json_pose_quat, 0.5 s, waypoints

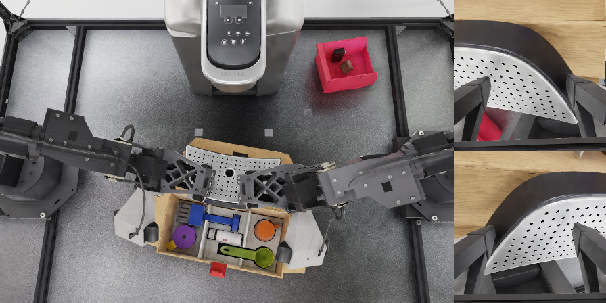R -53 -48 163, 14 37 -92, -12 93 36, 64. L -32 77 159, 7 -39 -92, 31 88 -35, 63. Camera -165 1 815, 27 2 -96, 1 -100 -2
{"right": {"position": [-0.053, -0.048, 0.163], "rotation": [0.081, -0.045, 0.978, 0.186], "gripper": 0.064}, "left": {"position": [-0.032, 0.077, 0.159], "rotation": [0.063, 0.147, 0.968, -0.191], "gripper": 0.063}}

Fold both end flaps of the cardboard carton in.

{"right": {"position": [-0.104, -0.035, 0.167], "rotation": [0.042, 0.035, 0.977, 0.207], "gripper": 0.062}, "left": {"position": [-0.086, 0.073, 0.167], "rotation": [0.008, 0.119, 0.970, -0.211], "gripper": 0.062}}
